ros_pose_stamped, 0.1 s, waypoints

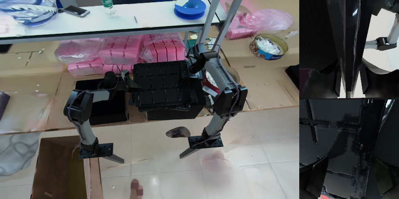R 367 -262 1037, 33 25 -91, 8 -97 -24, 87. L 341 49 1018, 11 -99 -11, -1 -11 99, 32. Camera -159 3 1767, 48 -2 -88, -8 -100 -2
right_pose: {position: {x: 0.3666, y: -0.2622, z: 1.0372}, orientation: {x: -0.977, y: -0.020, z: -0.170, w: 0.126}}
right_gripper: {position: 0.0870}
left_pose: {position: {x: 0.3411, y: 0.0490, z: 1.0175}, orientation: {x: 0.745, y: 0.033, z: 0.043, w: 0.664}}
left_gripper: {position: 0.0318}

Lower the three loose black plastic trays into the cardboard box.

right_pose: {position: {x: 0.3429, y: -0.3105, z: 1.0972}, orientation: {x: -0.975, y: -0.015, z: -0.203, w: 0.087}}
left_pose: {position: {x: 0.3411, y: 0.0490, z: 1.0275}, orientation: {x: 0.745, y: 0.032, z: 0.041, w: 0.665}}
left_gripper: {position: 0.0000}
